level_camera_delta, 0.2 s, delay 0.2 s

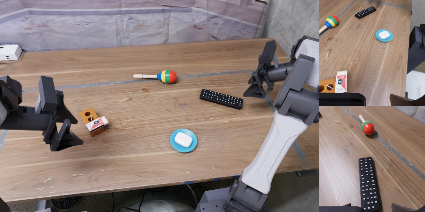R 341 599 570, -71 61 35, 47 3 88, 74. L -233 537 336, 75 57 33, 41 -2 -91, 74. Camera 699, 1 78 63, 100 -1 0

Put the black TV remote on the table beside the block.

R500500498499500500499 L500500500
